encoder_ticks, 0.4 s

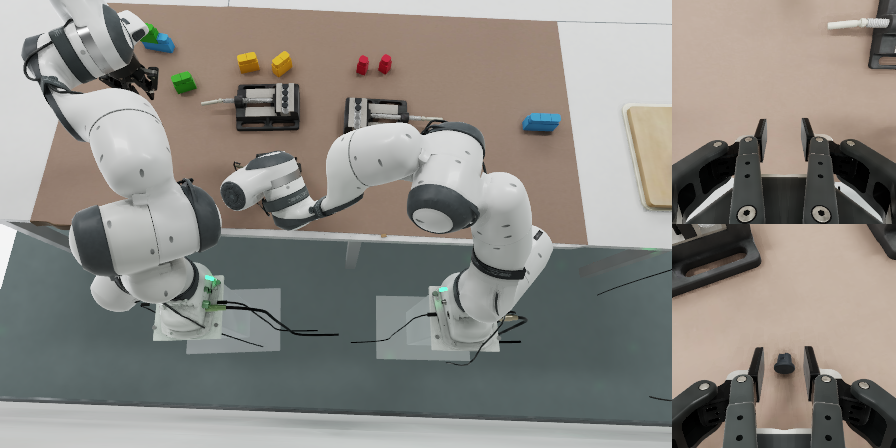R joints 48 29 24 -106 -62 113 127, 353 124 42, 64 -24 -73, -34 -94 1, 34. L joints 54 -35 -40 -132 -23 103 24, 417 475 244, 0 0 -100, 8 -100 0, 35. Camera -206 -27 1177, 31 0 -95, 4 -100 1
2597,2373,2316,840,1343,3328,3491,34,2668,1646,1588,551,1785,3223,2322,35

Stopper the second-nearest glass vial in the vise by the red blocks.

2598,2392,2312,837,1329,3343,3513,34,2668,1646,1588,551,1785,3223,2322,34
